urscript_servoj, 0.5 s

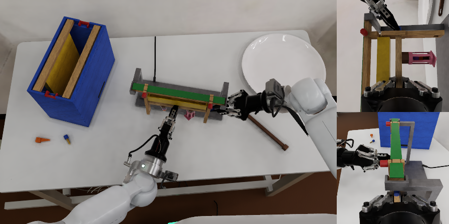R joints -27 46 -10 74 20 -11 -63, 529 -127 142, 16 76 -63, 98 -19 1, 14. L joints 40 -65 41 -76 45 29 -37, 550 -12 137, 92 -38 9, 9 -2 -100, 14. Camera 108 26 1081, 40 -1 -91, -2 -100 0
servoj([-0.4771, 0.8008, -0.1752, 1.2988, 0.3431, -0.1952, -1.1021]) # right
rq_move(216) # right
servoj([0.7029, -1.1271, 0.7224, -1.3266, 0.7803, 0.5012, -0.6391]) # left
rq_move(216) # left

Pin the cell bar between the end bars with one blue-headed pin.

servoj([-0.4771, 0.8015, -0.1751, 1.2972, 0.3449, -0.1939, -1.1031]) # right
rq_move(180) # right
servoj([0.7021, -1.1260, 0.7225, -1.3278, 0.7796, 0.4987, -0.6385]) # left
rq_move(255) # left
